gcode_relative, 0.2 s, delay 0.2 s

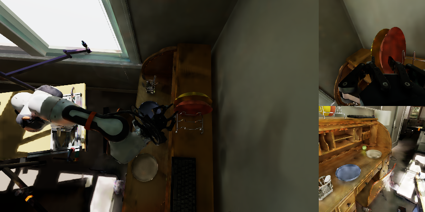R 829 -145 580, 79 59 -15, 53 -78 -33, 38. Camera 739 -320 1270, 3 28 -96, 99 -13 0

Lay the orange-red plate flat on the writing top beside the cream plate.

G91 G1 X5.1 Y3.5 Z-0.6 A0.0 B0.0 C0.0 S37.7
